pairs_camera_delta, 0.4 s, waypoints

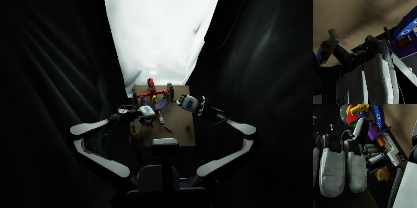R 176 0 1219, -52 38 77, 80 53 28, 63, tips 47 116 64, 48 28 72, 27 74 -2, 39 71 -18, 48 69 -36. L -42 136 1214, 44 79 43, 71 -60 37, 14, tips 33 -98 63, 36 -46 71, 25 -74 9, 40 -72 -4, 57 -69 -15. Camera 1163, 1 -49 -87

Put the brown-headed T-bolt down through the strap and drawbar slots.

R: position x=-35 y=+5 z=-30 rotation rx=+12.1 ry=-8.6 rz=-7.0 grip=-16 thumb thumb_x=+1 thumb_y=-7 thumb_z=-1 index index_x=+1 index_y=+4 index_z=-1 ring ring_x=+0 ring_y=+0 ring_z=+0 little little_x=+0 little_y=+0 little_z=+0 | L: position x=+15 y=-27 z=-14 rotation rx=-9.5 ry=+1.4 rz=-12.6 grip=-14 thumb thumb_x=+0 thumb_y=+0 thumb_z=+0 index index_x=+0 index_y=+0 index_z=+0
